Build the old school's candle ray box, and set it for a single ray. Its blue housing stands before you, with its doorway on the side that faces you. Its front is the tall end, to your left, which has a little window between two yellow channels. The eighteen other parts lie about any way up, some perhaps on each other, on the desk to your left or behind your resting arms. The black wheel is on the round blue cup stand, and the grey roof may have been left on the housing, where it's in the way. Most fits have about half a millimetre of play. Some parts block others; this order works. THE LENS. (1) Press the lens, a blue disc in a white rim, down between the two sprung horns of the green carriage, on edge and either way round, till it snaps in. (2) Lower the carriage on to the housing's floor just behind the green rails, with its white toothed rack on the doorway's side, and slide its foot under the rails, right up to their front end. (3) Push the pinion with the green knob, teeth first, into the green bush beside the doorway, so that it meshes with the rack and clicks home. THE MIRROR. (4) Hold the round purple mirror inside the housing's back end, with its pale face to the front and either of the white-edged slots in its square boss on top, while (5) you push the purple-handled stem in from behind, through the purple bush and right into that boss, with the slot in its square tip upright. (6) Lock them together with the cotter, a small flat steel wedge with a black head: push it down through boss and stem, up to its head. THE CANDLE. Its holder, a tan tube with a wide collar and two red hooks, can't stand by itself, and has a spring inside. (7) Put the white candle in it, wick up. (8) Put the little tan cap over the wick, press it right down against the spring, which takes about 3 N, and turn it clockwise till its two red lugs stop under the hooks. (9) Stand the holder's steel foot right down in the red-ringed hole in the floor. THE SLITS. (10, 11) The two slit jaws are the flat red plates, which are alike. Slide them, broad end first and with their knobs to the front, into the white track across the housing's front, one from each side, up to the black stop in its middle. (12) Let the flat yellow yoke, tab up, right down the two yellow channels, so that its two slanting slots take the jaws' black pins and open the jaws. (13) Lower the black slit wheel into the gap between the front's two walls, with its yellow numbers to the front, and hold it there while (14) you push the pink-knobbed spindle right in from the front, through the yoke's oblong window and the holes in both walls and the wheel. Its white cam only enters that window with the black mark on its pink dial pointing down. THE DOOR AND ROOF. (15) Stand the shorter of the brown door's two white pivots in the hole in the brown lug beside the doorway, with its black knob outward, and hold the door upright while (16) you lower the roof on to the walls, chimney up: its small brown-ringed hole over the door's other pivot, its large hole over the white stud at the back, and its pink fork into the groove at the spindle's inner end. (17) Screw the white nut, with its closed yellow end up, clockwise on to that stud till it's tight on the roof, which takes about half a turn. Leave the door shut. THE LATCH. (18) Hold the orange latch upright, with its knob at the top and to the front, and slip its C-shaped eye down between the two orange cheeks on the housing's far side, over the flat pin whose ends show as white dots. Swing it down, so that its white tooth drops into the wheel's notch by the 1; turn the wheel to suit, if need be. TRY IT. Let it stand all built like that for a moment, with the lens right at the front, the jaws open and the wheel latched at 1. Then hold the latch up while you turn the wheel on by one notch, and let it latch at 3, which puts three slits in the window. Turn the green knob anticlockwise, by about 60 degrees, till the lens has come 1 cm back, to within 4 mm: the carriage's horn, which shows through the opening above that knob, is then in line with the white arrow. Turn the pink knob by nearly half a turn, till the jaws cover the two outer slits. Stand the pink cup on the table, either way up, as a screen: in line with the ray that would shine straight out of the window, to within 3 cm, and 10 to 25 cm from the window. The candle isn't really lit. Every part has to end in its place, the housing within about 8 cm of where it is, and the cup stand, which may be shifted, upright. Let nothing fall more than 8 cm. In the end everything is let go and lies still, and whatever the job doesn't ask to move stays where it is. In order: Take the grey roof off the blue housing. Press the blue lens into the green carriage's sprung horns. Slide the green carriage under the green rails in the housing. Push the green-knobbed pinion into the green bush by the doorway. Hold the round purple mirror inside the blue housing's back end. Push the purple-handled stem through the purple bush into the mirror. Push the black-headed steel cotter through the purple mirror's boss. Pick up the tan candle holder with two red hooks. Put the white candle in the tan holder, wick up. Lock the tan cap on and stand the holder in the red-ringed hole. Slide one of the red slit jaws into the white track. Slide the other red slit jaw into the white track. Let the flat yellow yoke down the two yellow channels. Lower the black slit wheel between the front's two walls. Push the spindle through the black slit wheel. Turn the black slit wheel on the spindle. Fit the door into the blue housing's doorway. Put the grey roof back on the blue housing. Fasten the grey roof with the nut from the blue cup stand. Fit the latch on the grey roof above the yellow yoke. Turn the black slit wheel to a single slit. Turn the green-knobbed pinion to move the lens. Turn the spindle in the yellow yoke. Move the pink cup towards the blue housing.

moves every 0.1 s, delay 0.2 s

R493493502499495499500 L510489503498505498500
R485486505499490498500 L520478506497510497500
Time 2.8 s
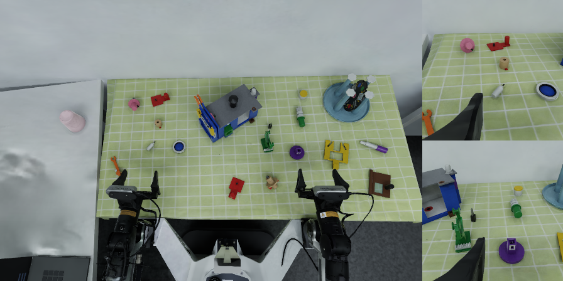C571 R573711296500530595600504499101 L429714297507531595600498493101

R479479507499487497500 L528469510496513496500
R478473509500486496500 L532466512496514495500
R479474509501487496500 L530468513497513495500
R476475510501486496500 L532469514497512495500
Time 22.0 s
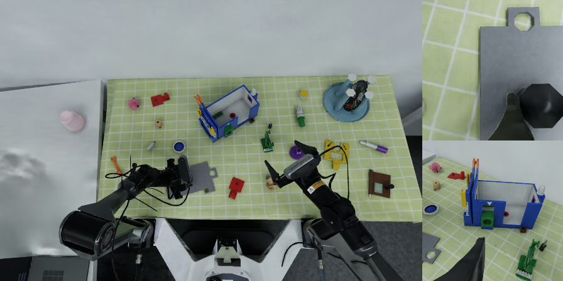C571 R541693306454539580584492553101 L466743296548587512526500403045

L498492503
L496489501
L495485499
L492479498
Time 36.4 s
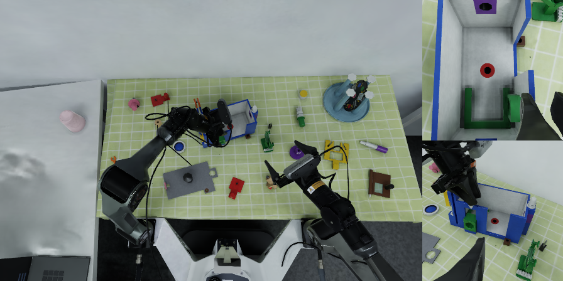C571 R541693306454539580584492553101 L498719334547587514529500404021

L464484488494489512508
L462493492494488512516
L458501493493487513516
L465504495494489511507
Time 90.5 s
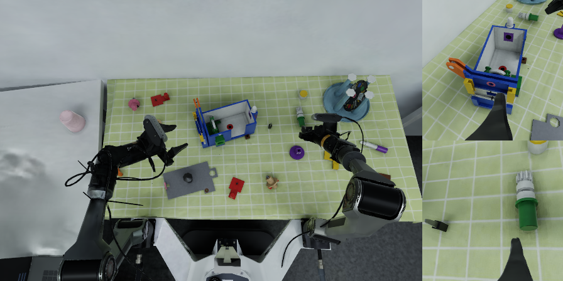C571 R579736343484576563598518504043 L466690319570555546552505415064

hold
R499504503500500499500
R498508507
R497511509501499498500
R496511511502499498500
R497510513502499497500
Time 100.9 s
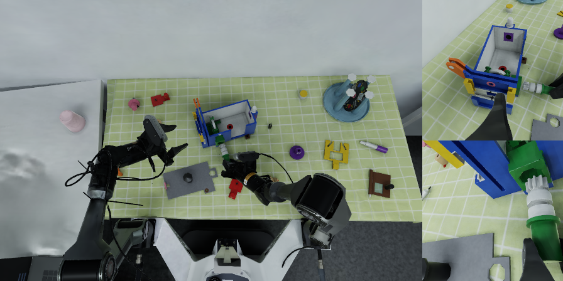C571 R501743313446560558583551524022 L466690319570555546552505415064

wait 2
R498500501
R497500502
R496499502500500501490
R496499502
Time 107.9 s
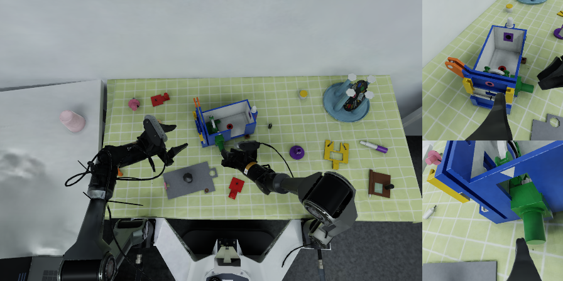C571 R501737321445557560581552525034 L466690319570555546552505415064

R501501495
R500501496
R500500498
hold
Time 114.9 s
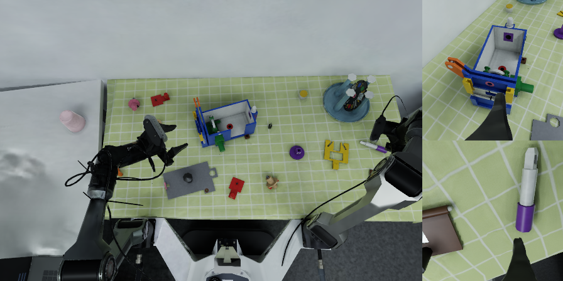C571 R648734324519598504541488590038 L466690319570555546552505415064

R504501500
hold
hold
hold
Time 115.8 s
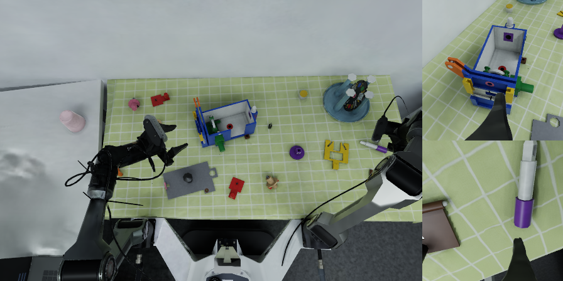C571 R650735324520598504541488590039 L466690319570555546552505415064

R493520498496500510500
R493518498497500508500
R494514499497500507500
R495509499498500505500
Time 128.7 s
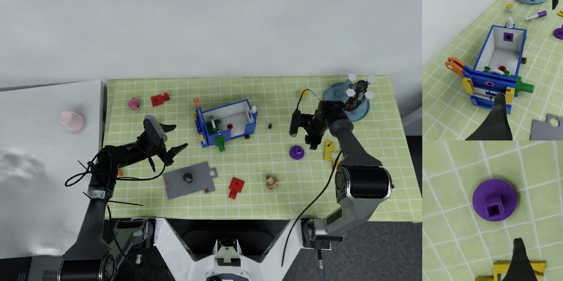C571 R577733331504600500523500597038 L466690319570555546552505415064

R490502488500490502500
R492502490500492501500
R493502490500493501500
R493502489500493501500
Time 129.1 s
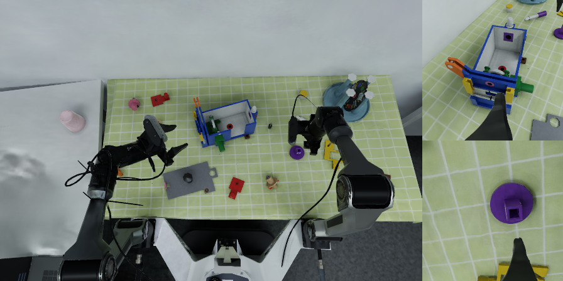C571 R574732327503600501511499599038 L466690319570555546552505415064

R493503490500493501500
R493503491500493501500
R493503491500493501500
R493503491500494501500
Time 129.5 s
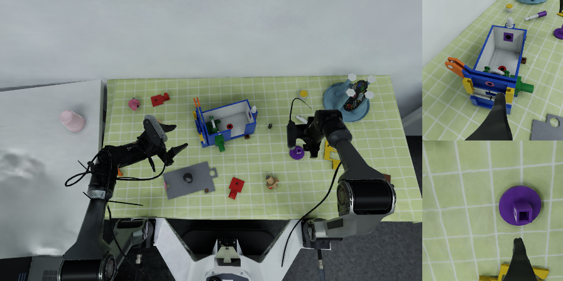C571 R572732324502600502504498600038 L466690319570555546552505415064

R495504493500496501500
R497504495
R497504497
R497504498
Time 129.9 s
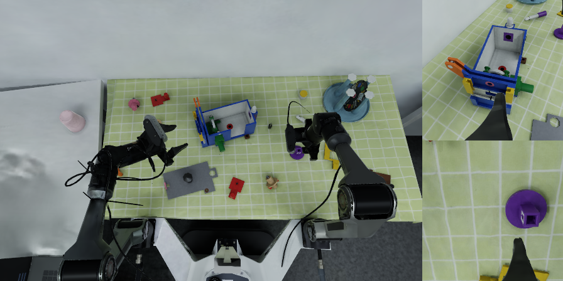C571 R571731322502600502498498600038 L466690319570555546552505415064

R498504498
R498504498
R498503498
R499502499
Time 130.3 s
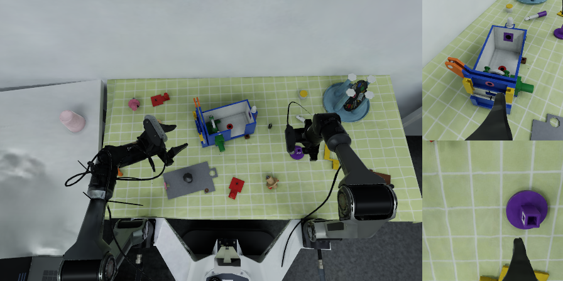C571 R570731322502600502498498600038 L466690319570555546552505415064

hold
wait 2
R498511500
R497520500
R497518500
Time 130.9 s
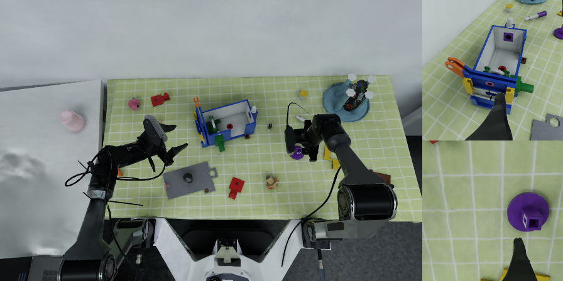C571 R570732322501600502497498600038 L466690319570555546552505415064

R498519501
R498518501
R498518501
R498514500
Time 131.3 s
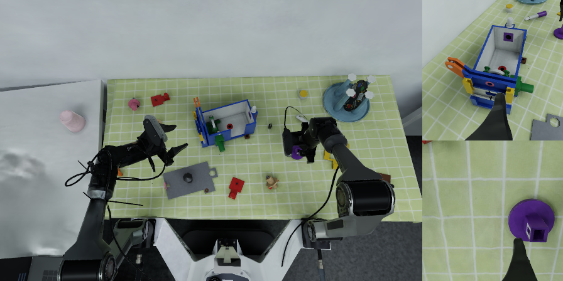C571 R569737322501600503496497600038 L466690319570555546552505415064

R499512500
R500511500
R500512500
R500511500
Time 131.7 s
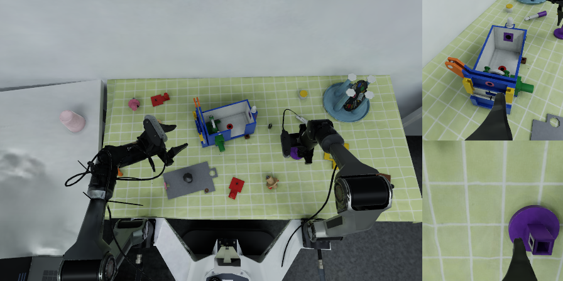C571 R569741322501600503495497600038 L466690319570555546552505415064

R500510500
R500510499
R500508499
R500505499
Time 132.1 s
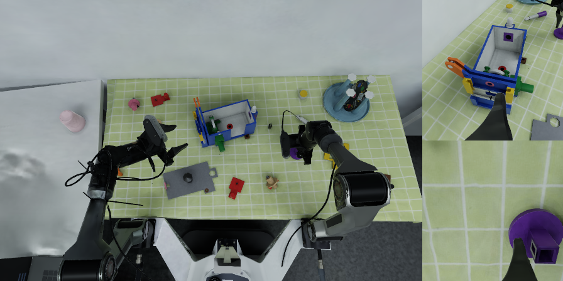C571 R569744322501600503496497600038 L466690319570555546552505415064

R500503499
R500503499
R500503499
R500503499
R500502499
hold
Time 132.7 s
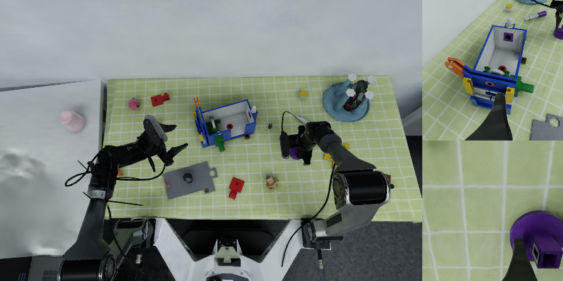C571 R569745322501600503496497600038 L466690319570555546552505415064

hold
hold
R500500500500500501469
R500500500500500501469
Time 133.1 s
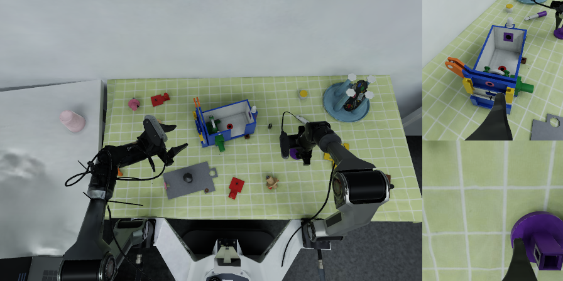C571 R569746322501600502497498600038 L466690319570555546552505415064

R500500500500500501483
R500500500500499500491
R500500500500499500491
R501500500500499500491
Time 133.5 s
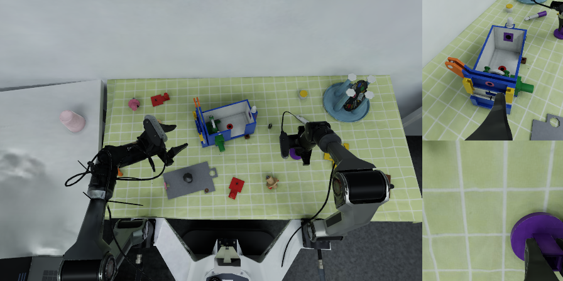C571 R568746322501600502497498600018 L466690319570555546552505415064

hold
hold
hold
hold
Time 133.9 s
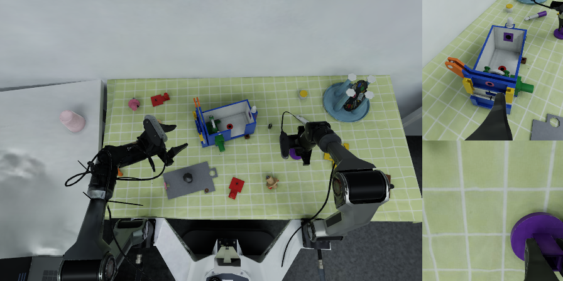C571 R568746322501600502496498600018 L466690319570555546552505415064

R501491500 L501501504501503504500
R501481499 L503502508502506507500
R494471498499503502490 L504503514503510511500
R488463497498506504490 L504505517504512514500
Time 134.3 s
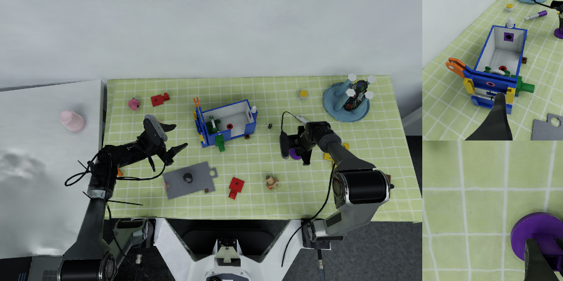C571 R568745322501600502496498600018 L466689320570555546551506414064

R476467493497512508490 L505506518504513515506
R466474489495516511490 L505507517504514516506
R472483491496512509490 L504506511502510511500
R470487490495512509490 L504506511502510511500
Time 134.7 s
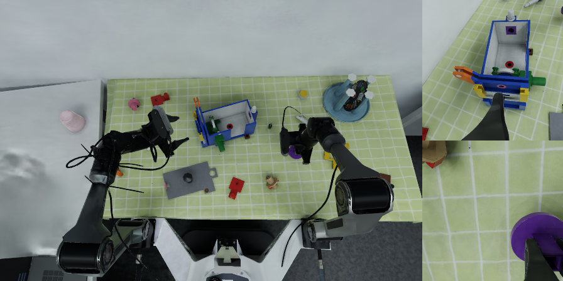C571 R564737320495600499504501600018 L467690326566563540539517410069

R466489488494514511490 L504506513502511512500
R460489486492517512490 L505506516503513515500
R457490484490519513490 L505507517504513516500
R457490484489519513490 L503506511502510511500
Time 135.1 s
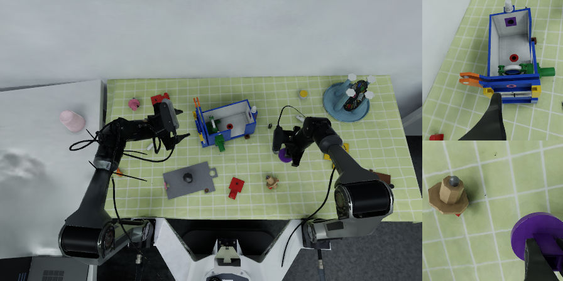C571 R554734316484598494518509598018 L469691331562570536526524407070

R458489485489518512490 L501505505501506506500
R459487488488518512490 L501504500500503502500
R459485490488518512490 L501503499
R459483494488518513490 L501503499
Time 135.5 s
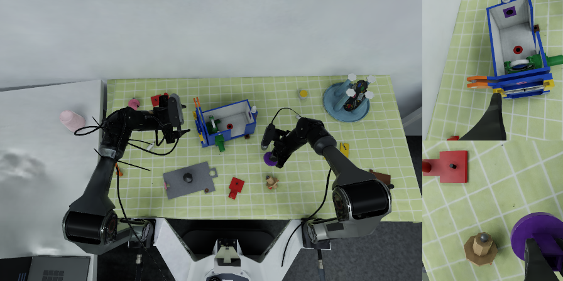C571 R540732313468594489536523590018 L469692334558575532515529405070

R458481499488518513490 L501503499
R458478505489518513490 L501502499
R458475508489517514490 L501502499
R459472511489516514490 L501502499
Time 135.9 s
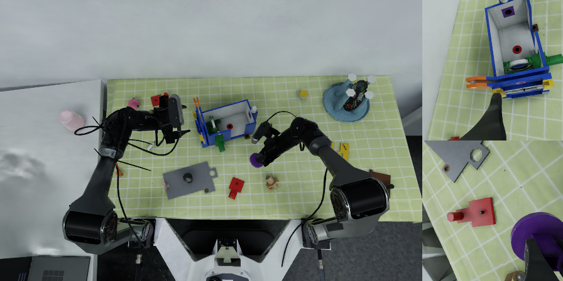C571 R528728312453587486550539577018 L470692334558575532514529405070

R460470513489515514490
R471476510492511510490
R472475511493510511490
R470473513492510512490
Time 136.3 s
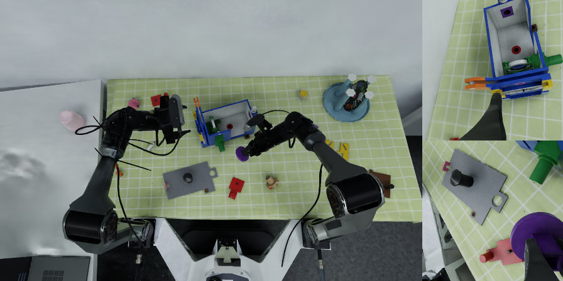C571 R516721316438578488557555562018 L470693334558576531513529405070

R473475511493509510490
R472473513492509511490
R469471514491510512490
R474475511492508510490
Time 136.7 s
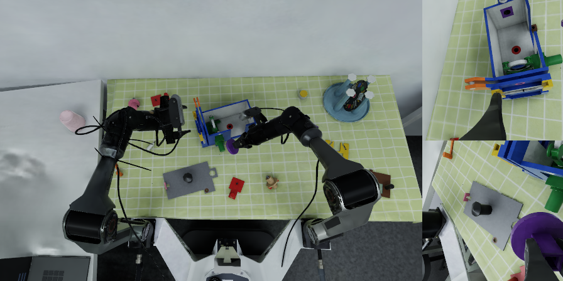C571 R508715321429570491557565550018 L470693334558576531513529405070

R472475512491509511490
R469474515489510513490
R476479512492507510490
R474478514491508510490
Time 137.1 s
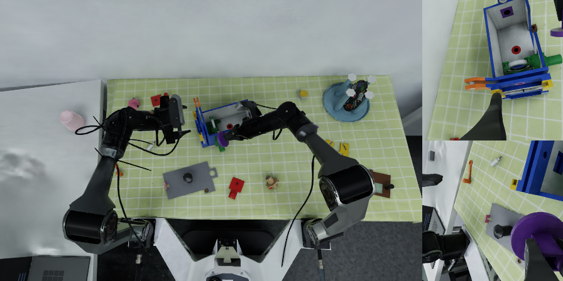C571 R500709326421560493554576537018 L470693334558576531513529405070

R472478515489509511490
R477482512491507509490
R477484512491507509490
R478486512491507508490
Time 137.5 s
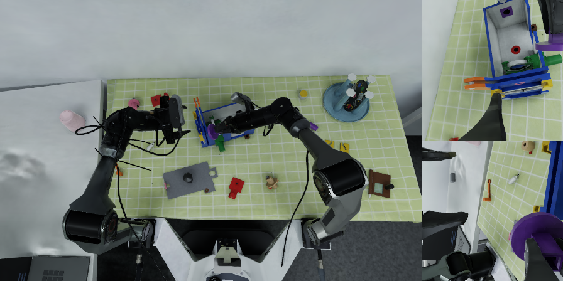C571 R492705330414551495549585522018 L470693334558576531513529405070

R478486512491507508490
R483487508494505506490
R485489506495504505490
R486490506495503504490
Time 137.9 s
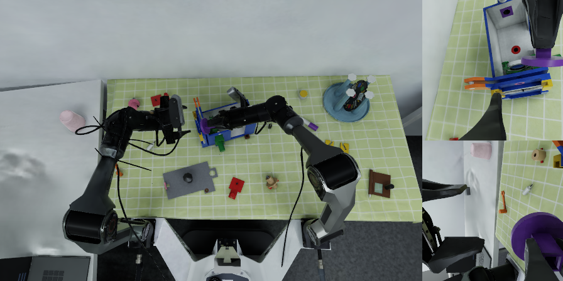C571 R486703335410544498543590508018 L470693334558576531513529405070

R487491505495503504490
R488491505495502504490
R488491504496502504490
R488490504496502504490
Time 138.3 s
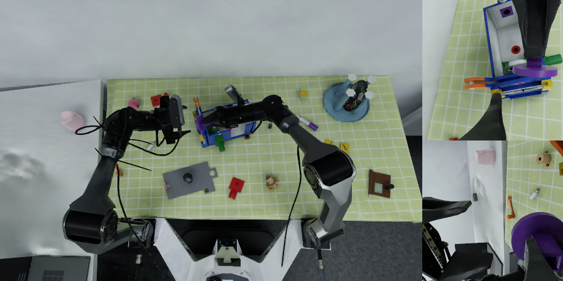C571 R483703337409541499541591500018 L470693334558576531513529405070

R488490504496502504490
R491490503498501504490
R493491501500501503490
R495491500
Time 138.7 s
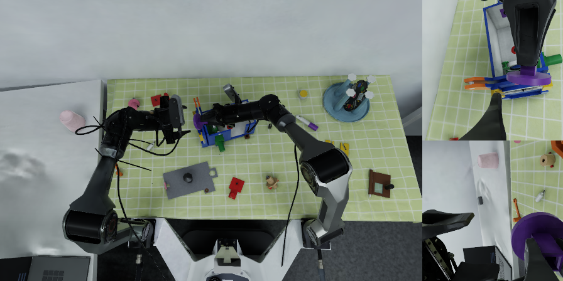C571 R481703338408538500538592494018 L470693334558576531513529405070

R496491499
R496492498
R496492498
R497492498
